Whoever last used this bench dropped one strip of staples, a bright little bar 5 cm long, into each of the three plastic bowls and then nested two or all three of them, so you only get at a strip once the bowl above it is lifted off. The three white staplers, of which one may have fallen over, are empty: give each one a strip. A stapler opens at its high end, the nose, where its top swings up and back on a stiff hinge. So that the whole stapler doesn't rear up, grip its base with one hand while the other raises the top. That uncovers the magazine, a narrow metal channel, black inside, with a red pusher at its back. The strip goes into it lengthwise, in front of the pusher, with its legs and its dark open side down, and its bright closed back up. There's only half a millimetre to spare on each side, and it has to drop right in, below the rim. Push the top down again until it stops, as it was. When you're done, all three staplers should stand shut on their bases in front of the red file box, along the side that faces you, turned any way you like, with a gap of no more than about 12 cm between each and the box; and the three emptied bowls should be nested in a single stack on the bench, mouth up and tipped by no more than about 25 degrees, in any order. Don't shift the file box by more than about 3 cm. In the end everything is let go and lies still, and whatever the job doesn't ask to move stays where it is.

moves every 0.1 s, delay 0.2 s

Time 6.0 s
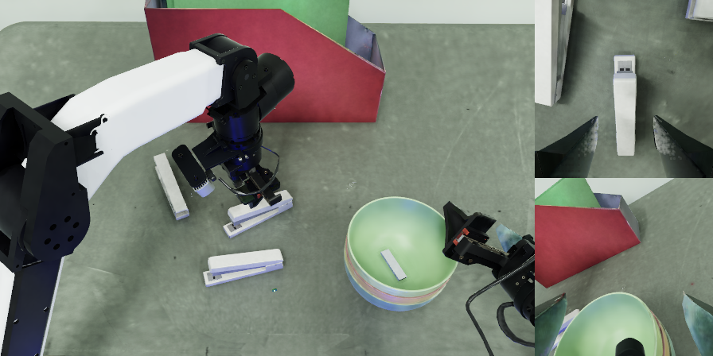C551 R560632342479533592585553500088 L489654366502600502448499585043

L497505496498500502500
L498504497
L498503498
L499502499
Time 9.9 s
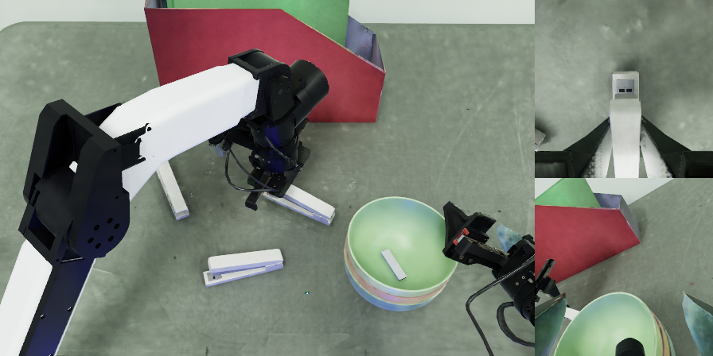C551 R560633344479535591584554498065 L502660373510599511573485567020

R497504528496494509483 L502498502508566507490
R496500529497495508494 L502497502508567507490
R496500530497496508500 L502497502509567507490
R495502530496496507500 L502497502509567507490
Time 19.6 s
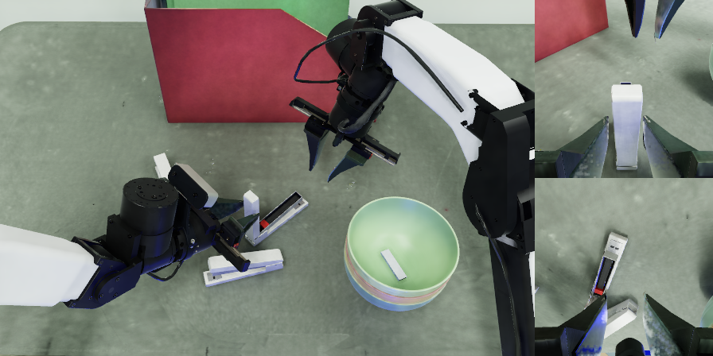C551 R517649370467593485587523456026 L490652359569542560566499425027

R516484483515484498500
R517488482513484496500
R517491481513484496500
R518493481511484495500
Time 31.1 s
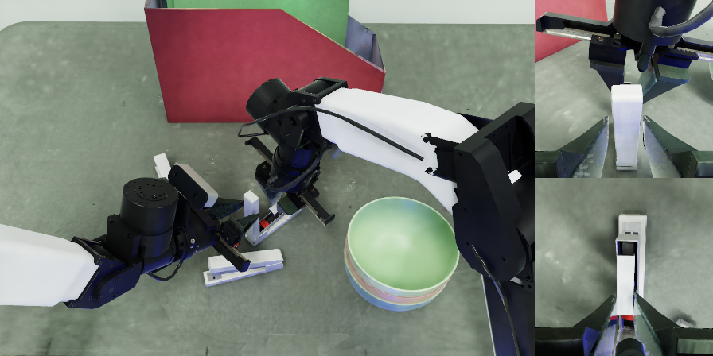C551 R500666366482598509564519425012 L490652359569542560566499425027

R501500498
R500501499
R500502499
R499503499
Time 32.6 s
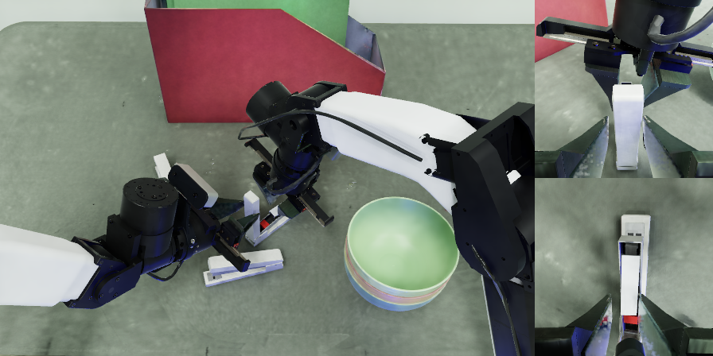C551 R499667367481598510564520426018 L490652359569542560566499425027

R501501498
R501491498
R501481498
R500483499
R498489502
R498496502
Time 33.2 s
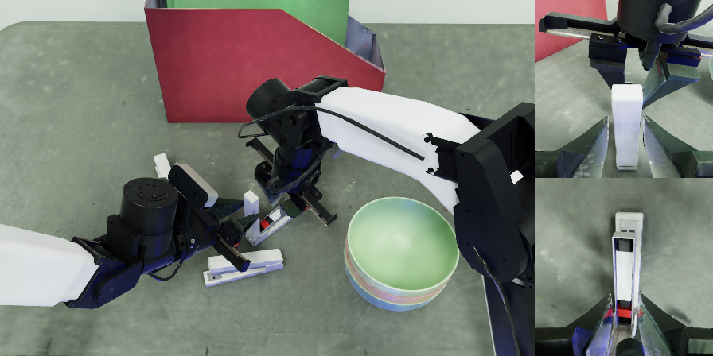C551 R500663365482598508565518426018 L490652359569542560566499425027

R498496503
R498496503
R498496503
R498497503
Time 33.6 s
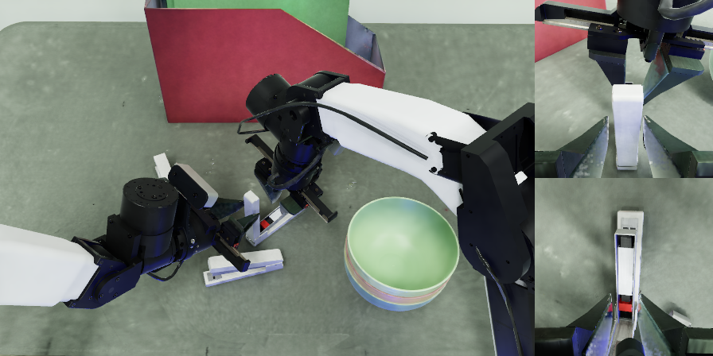C551 R500663366482598508565518426018 L490652359569542560566499425027

R498497503
R499498502
hold
hold
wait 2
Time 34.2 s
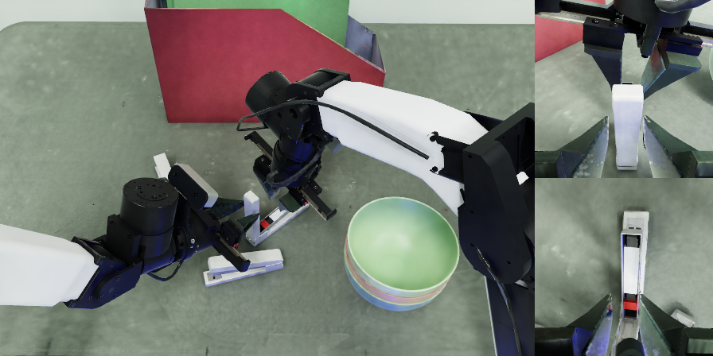C551 R500662366481598509564519426018 L490652359569542560566499425027

R502487497498507499500 L504497503500501500500
R504473494497513499500 L507494505500503500500
R507465491497518498500 L506496503500502500474
R511465489497521497500 L502501500499501501474
R515470485496522496500 L500502499499501501481
R517472482496523496500 L500503499499501501481
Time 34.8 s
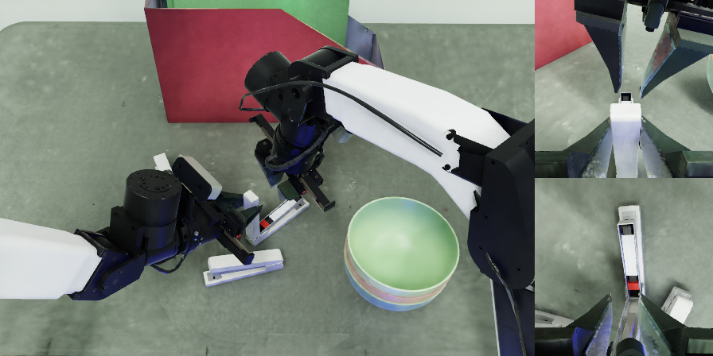C551 R501649364483598510547517414018 L491650360570541559565499424020

R519479479497522496500 L500503499499501501481
R519484478497520497500 L500503499
R521491477497519497500 L503503502494500506490
R522495476497519497500 L507504505490500512490
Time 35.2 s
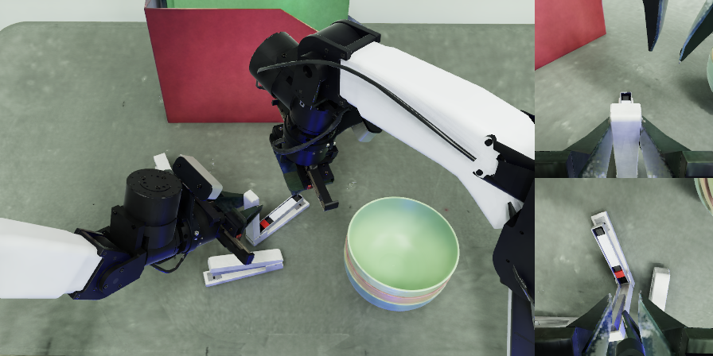C551 R505641358488599511527514405018 L491650361570541559565499424020

R522497475498518497500 L507506505487500515490
R521498476499518497500 L506509505486500516490
R521500476499519497500 L505511504485500517490
R521502476499519497500 L505511504485500518490
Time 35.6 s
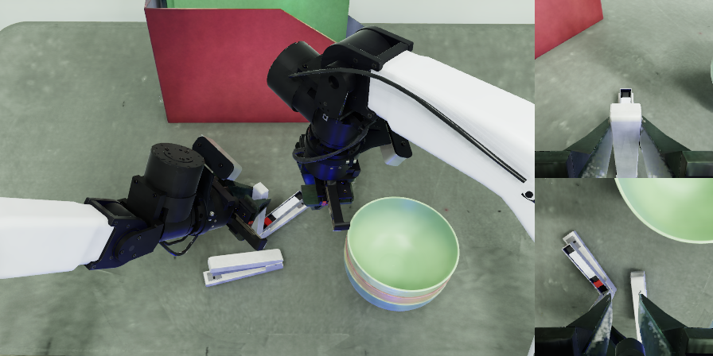C551 R512639349491599511506511401018 L495650364563558552564499423020

R522502476499519497500 L504511503486500517490
R522502477499518497500 L504512502486500517490
R522503476499518497500 L502513502486499517490
R522504476499519497500 L501513501485499518490
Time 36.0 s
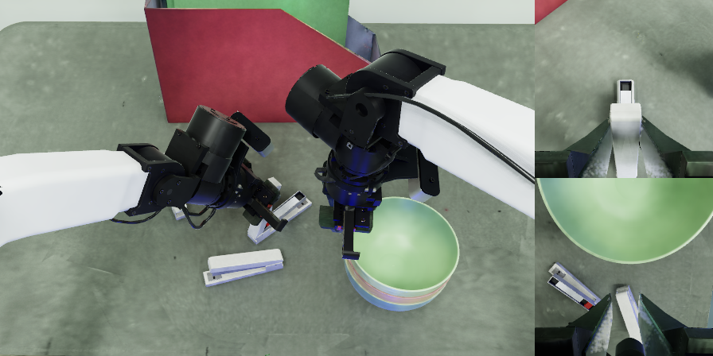C551 R519639341495599511485511402018 L499652366549577540564499423020

R522505475499519497500 L500514500485499518490
R522505476500519497500 L499515499485499518490
R521507476500519497500 L500521500490499512490
R521508476500519497500 L502526502494499507490
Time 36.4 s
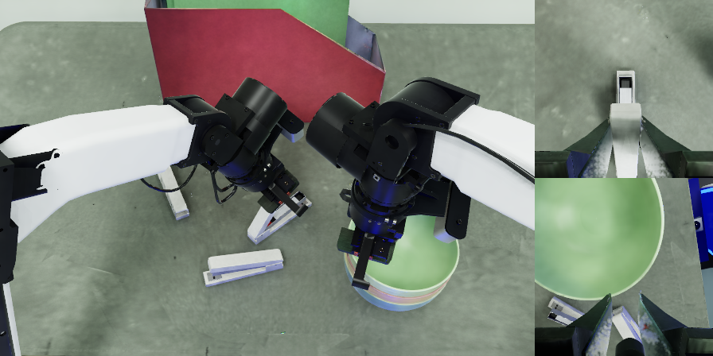C551 R526640332500599512464511407018 L501655369533591527564499423020

R514506485499512497500 L503531503497499504490
R508502493499506498500 L503535503497500503490
R504502497 L499534501497500504490
R504501497 L497533498497499504490
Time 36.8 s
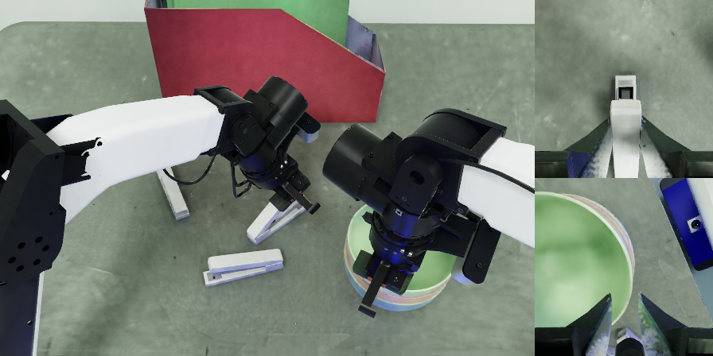C551 R530642327503599512451512414018 L505660371531592525564500423020

R503501498 L494525496497499504490
R503501498 L492518494496499504490
R503501498 L492514493496499504490
R502501498 L491513493496499505490
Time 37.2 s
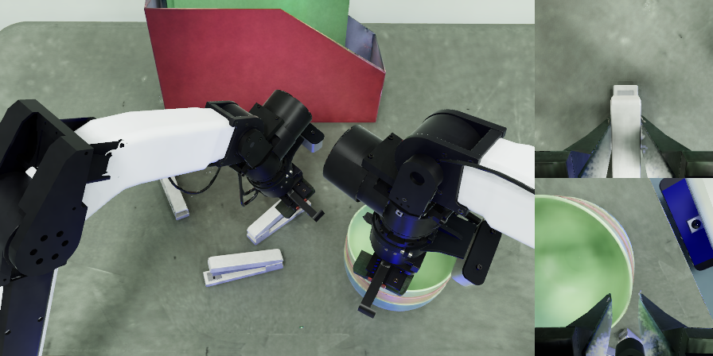C551 R531642327503599512450512414018 L506665372531592526564500423020

L492513494496499504490
L492513494496499504490
L493505495497499504490
L494500496497499504490
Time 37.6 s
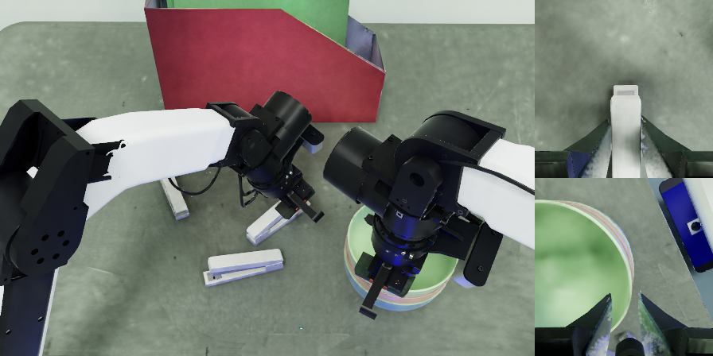C551 R531642326504599511450512414018 L506666372531592525564499423020

L495497496497500504490
L496495497498500503490
L499493499
L501491501
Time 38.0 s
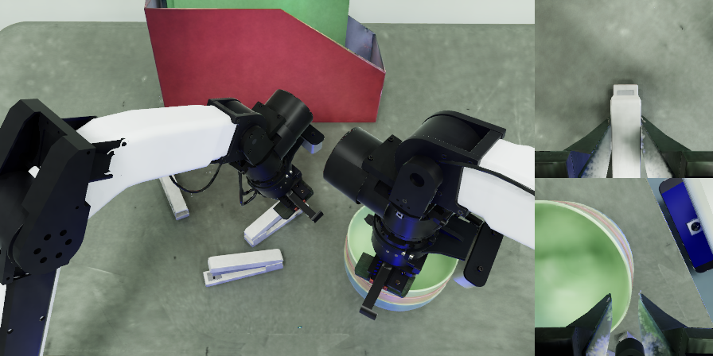C551 R531642326504599511450512414018 L504666371527594521564499423020

L503488503
L505486505
L507487507503499497490
L508488507503500497490
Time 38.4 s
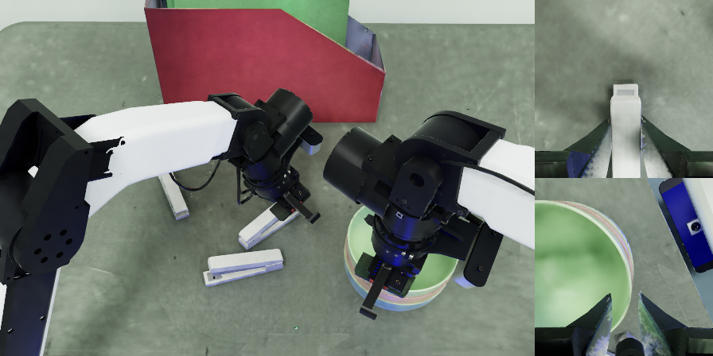C551 R531642326504599511450512414018 L503665370524595519564499423020

L507490507503500497490
L507490507504500497490
L507490507504500496490
L507490507504500496490
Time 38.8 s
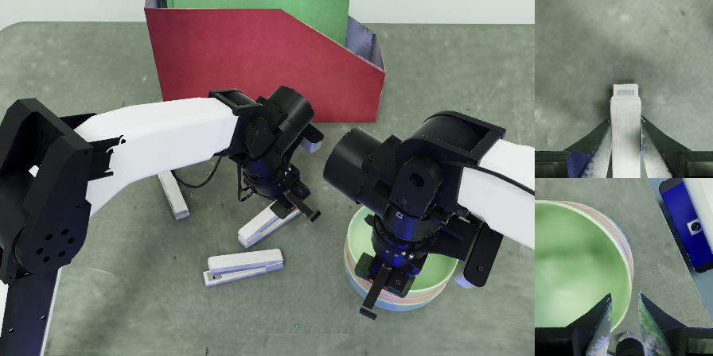C551 R531642326504599511450512414018 L503665370524595519564499424020

L506491506503500497490
L505493504502500498490
L503495502
L502497501
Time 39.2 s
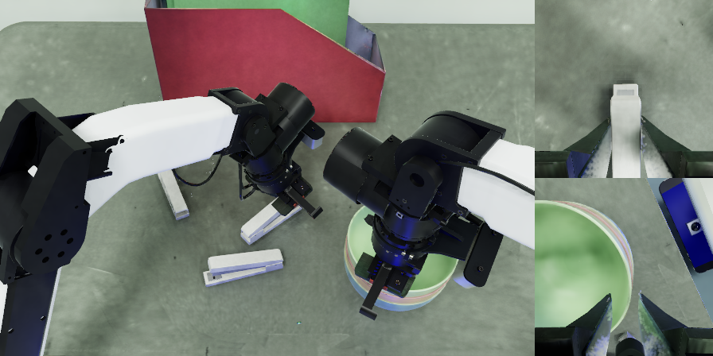C551 R531642326504599511450512414018 L504663371526594521564500424020

L501498501
hold
hold
hold
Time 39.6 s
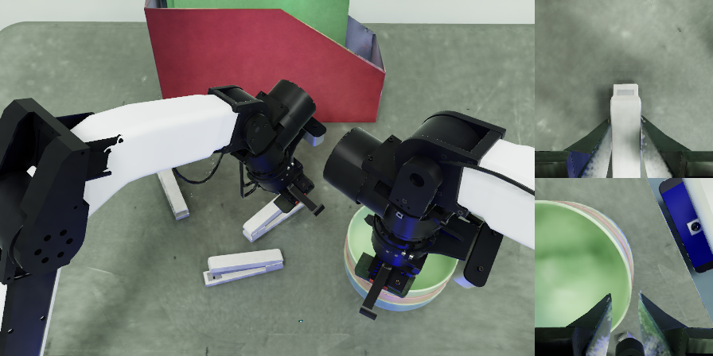C551 R531642326504599511450512414018 L505662372526594522564500423020

R499508501 L492500507500495500490
R499517501 L483500514499489500490
R498520502 L477500520499486501490
R497519503 L475499521499485502490
R497510503502500500482 L475501520499485502490
R498504502501500500482 L476504518498485502490
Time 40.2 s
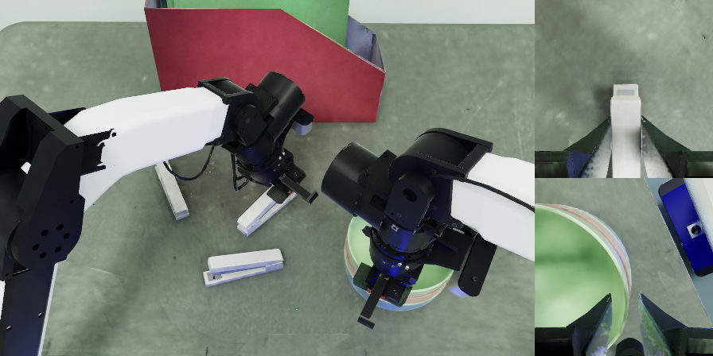C551 R531649326505599511450512414013 L498661379523594526576499435020

R499500502501500501493 L476505518497485502490
L475503519498485502490
L475503518499485502490
L475504518499485502490
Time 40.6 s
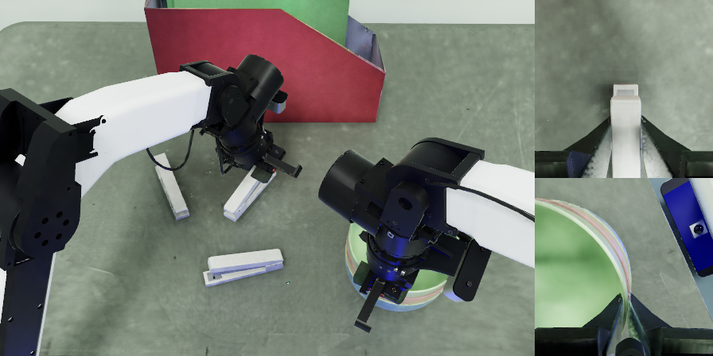C551 R531650326505599512450513414003 L491661385518594528586498448020

R499485501 L477504516499486501490
R499470500 L478504514499487501490
R500465500 L482503512499490502490
R509469500 L481504514499489502490
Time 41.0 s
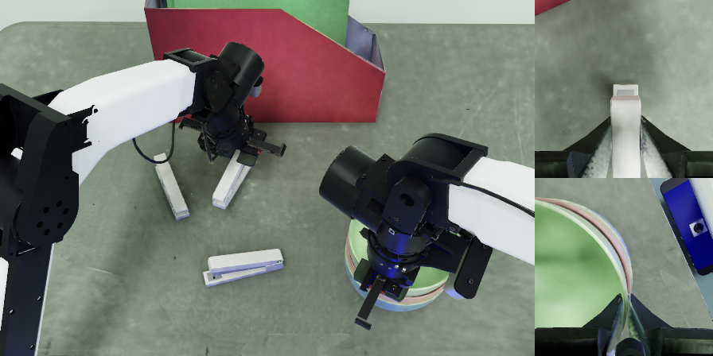C551 R531643327504599512450513415003 L483660392513594531594498465020

R516471501 L477504516499487502490
R523480504 L474505518499485502490
R527490505 L474504518500484501490
R528497507 L473506518500484501490
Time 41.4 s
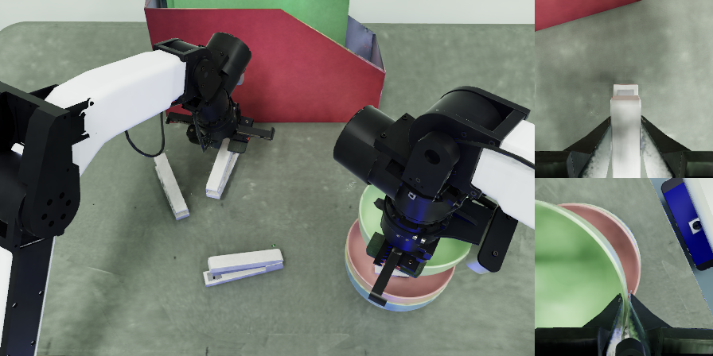C551 R537634328504599512449513415003 L476660399508594533598498480020

R527498507 L475507517500485501490
R527499507 L481514513500488502490
R527499507 L486521508500491502490
R526500507 L493522503500495501490
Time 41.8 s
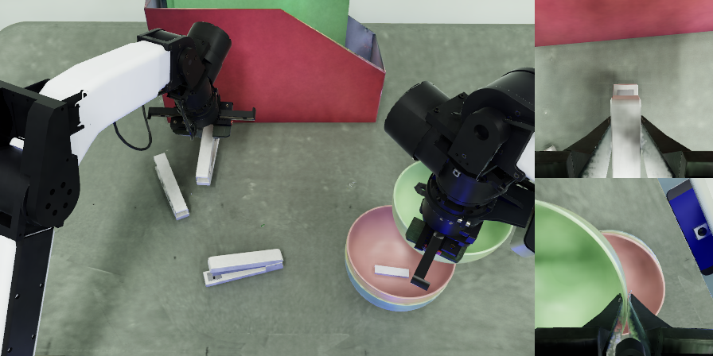C551 R547633331505599512448512415003 L469662405503594535600498496020

R526501508500498499498 L495520501
R526502509 L496513501
R526503509 L496510500
R525507509 L496510498
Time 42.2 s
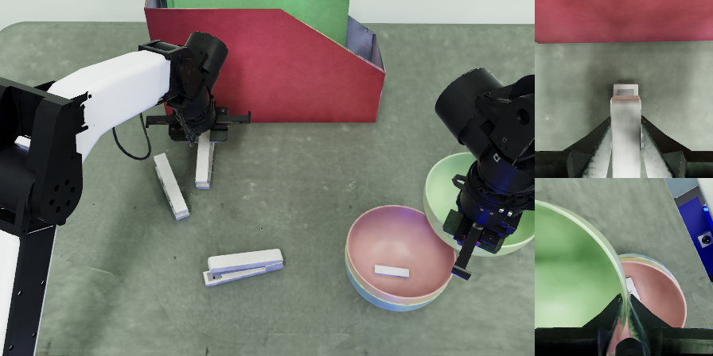C551 R558634333506599511448512415003 L468666406503593536600498499020

R524510509501497500498 L496510498
R522513510502497500498 L496510498498500502517
R520515510502498500498 L496510498498500502517
R518519510 L496509498498500502514
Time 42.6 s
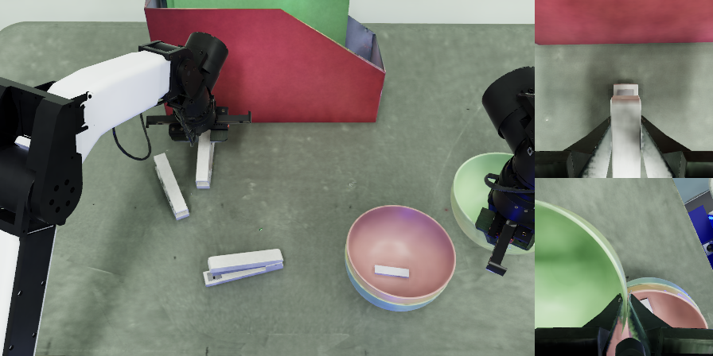C551 R567638335506599510449511415003 L468667406502593536600498499028

R516521509 L497502499
R512521508 L499484499500499501507
R509519508 L499469499500498500507
R507515507 L499464499500497500500
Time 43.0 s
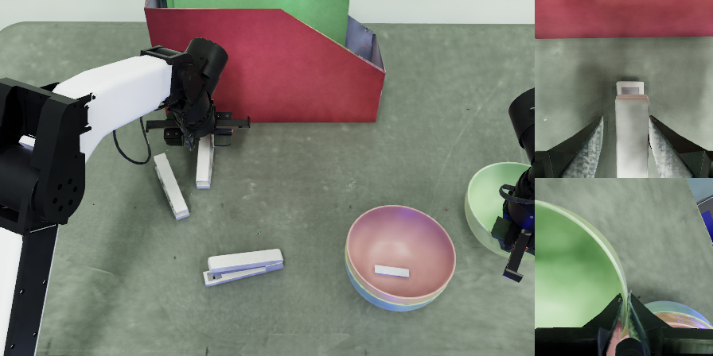C551 R573646337505599510449511415003 L467668406501594534600499499038

R507518507 L492473489499492500500
R509522507 L485486480498488500500
R506515506 L481493475498485500500
R502505506 L480495477500484500500
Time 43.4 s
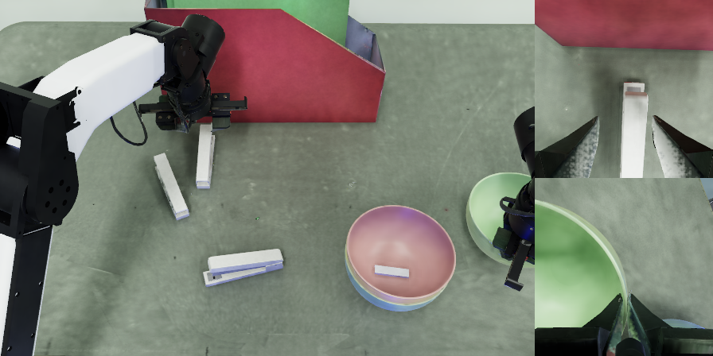C551 R576654337505599510449511415003 L464658401497594534599499510041

R500499505 L481497480501485500500
R500499504 L484497484501487500500
R500499503 L487497488501489500500
R500499503 L492497493501493500500
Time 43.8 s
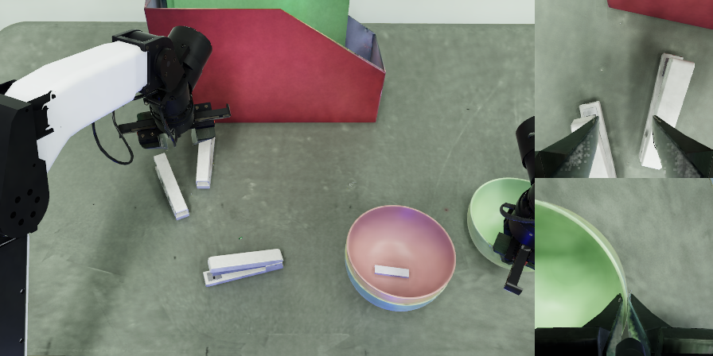C551 R577655338505599510449512415003 L458657394492594532597500526041

R500499502 L493497494501494500500
L493498494501495500500
L493497494502495500500
L494497495502495500500
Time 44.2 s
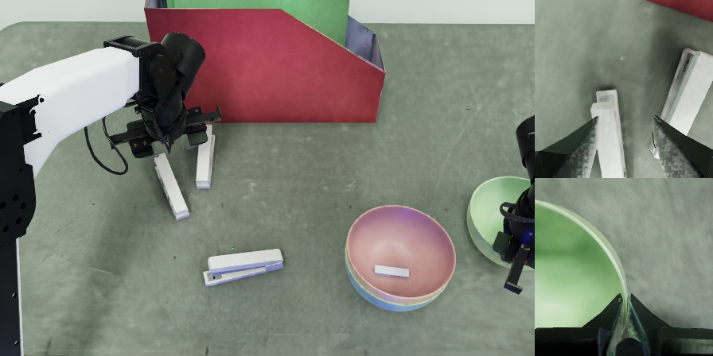C551 R577655339505599511449512415003 L454658391489594531594500534041

L494497495501495500500
L494497495501496500500
L494498495501496501500
L496497497
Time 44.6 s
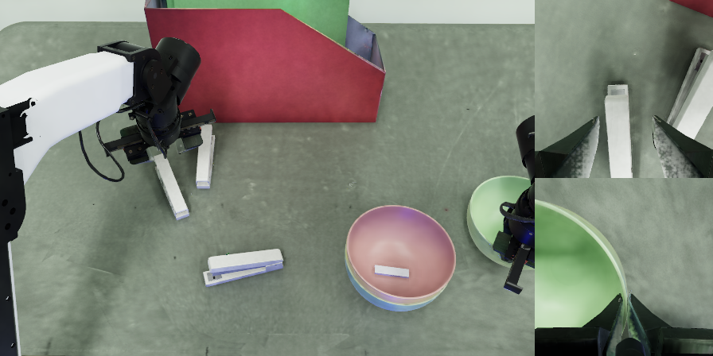C551 R577655339505599511449512415003 L452658388487594531592499539041

L498497499
L499497500
L500497500
L500497500
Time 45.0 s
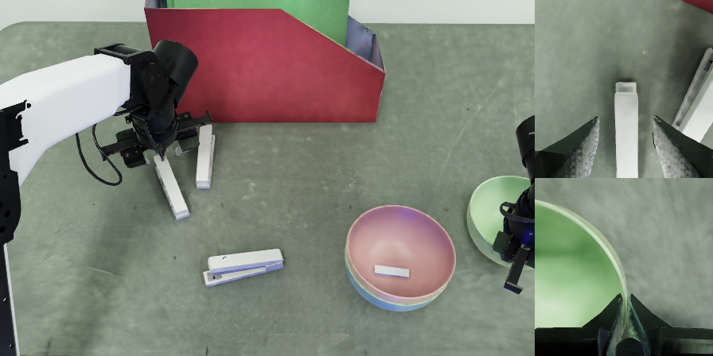C551 R577655339505599511449512415003 L452657388486594531591500541041

L500497500
L500498500
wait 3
R500507500 L500509500
R500514501 L500519501
R500516500 L500523501
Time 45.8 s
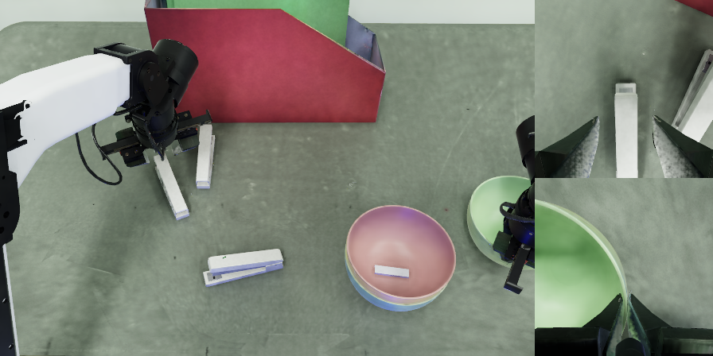C551 R577656339505599512449513415003 L452658388486594532591500541041

R500514500 L500523502
R500508500 L500513502500499499460
R500504499 L500506502500499499460
R500502499 L500502501500499499473
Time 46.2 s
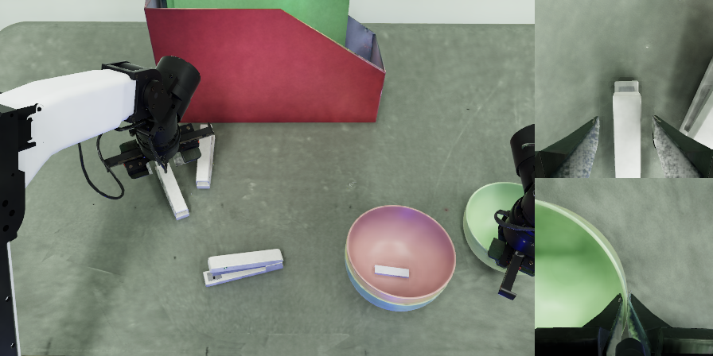C551 R577660339505599512450513415003 L452665388486594532591500541024

R500502498 L500502501500500500481
R500502498 L500502501500500500481
R500502498 L500502501500500500481
R500501499499500500520 L500502501
R500501499499500500520
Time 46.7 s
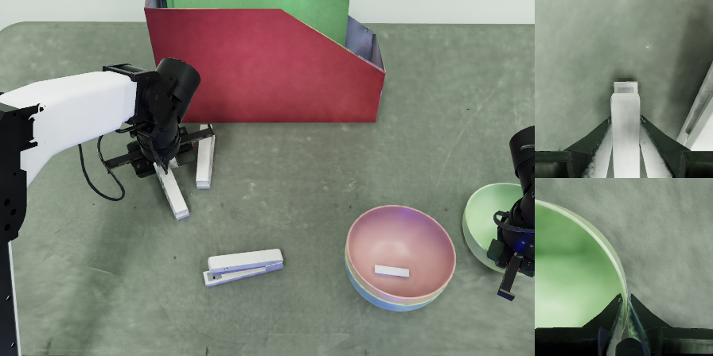C551 R577660339505599512450513415005 L452665388486594532591500542020

R500501499500500500515
hold
hold
hold
